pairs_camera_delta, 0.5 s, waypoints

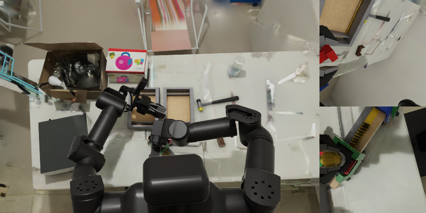R -3 175 1205, 1 33 94, -98 -18 8, 26. L 13 30 1215, 91 38 16, -7 54 -84, 40. Camera 1308, -1 -33 -94

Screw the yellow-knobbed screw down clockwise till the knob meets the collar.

R: position x=+1 y=+0 z=+0 rotation rx=+0.6 ry=+9.4 rz=+27.0 grip=-3 | L: position x=+0 y=+0 z=+1 rotation rx=+0.1 ry=-0.1 rz=-0.1 grip=+1
